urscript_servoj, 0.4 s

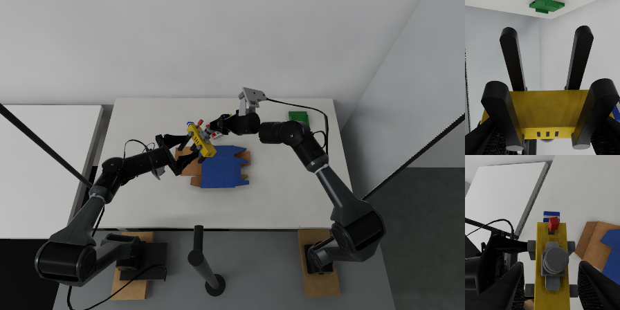R joints 27 85 -84 43 51 -4, 302 22 342, 29 77 -56, 43 -63 -65, 44. L joints -7 64 -37 90 -51 108, 271 117 271, 53 -81 -24, 84 54 0, 68. Camera -160 -27 1014, 48 1 -88, 3 -100 0
servoj([0.4681, 1.4857, -1.4686, 0.7552, 0.8967, -0.0757]) # right
rq_move(136) # right
servoj([-0.1289, 1.1176, -0.6441, 1.5669, -0.8949, 1.8876]) # left
rq_move(71) # left

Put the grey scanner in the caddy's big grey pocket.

servoj([0.4685, 1.5171, -1.4727, 0.7759, 0.9251, -0.0769]) # right
rq_move(135) # right
rq_move(146) # left
